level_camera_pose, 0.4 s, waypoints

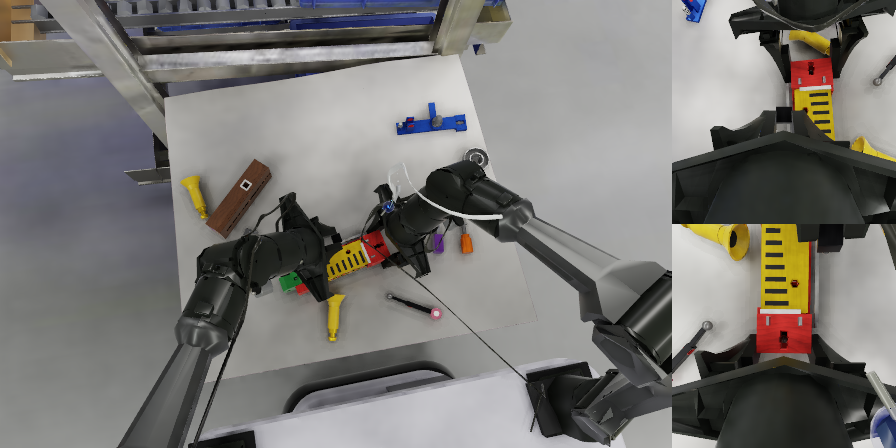R 84 731 167, -35 92 -16, -39 1 92, 50. L -4 663 161, 49 81 33, 36 16 -92, 14. Camera 750, 1 96 27, 100 -1 0
R521683292465592484461501592050 L499666290549581533536516408014

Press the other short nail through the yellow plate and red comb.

R521683292465592484461501592008 L504664287556579524539501408000
